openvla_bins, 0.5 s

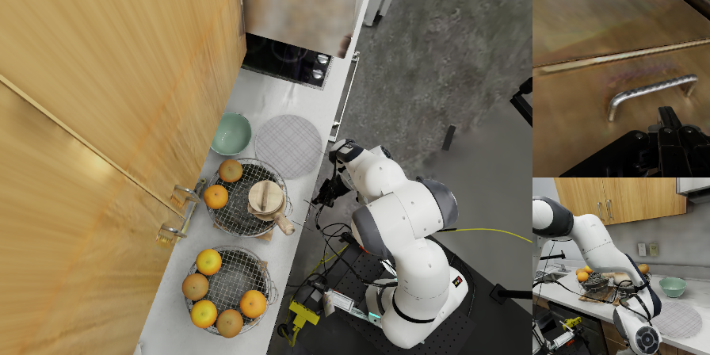R 190 93 1416, -58 50 64, -9 74 -66, 0. Camera 1510, 0 -27 -96

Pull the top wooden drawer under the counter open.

128 128 128 128 128 128 0
